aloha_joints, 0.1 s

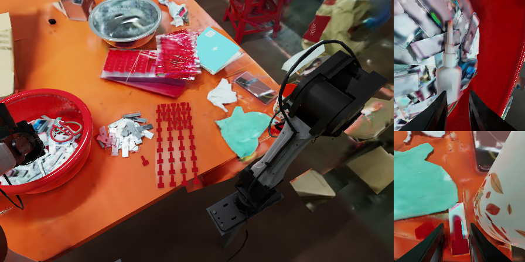R joints -82 107 52 -39 -45 -94, 156 -486 16, 69 14 -71, 19 -98 -1, 31. L joints -2 97 55 -4 -3 -93, 441 224 86, 69 3 -72, 72 3 69, 29. Camera -117 -1 706, 47 -27 -84, -49 -87 1
[-0.030, 1.693, 0.956, -0.073, -0.049, -1.624, 0.29, -1.431, 1.866, 0.914, -0.684, -0.788, -1.649, 0.32]

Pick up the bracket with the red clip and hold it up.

[-0.030, 1.693, 0.956, -0.073, -0.049, -1.625, 0.30, -1.428, 1.887, 0.914, -0.663, -0.792, -1.638, 0.31]
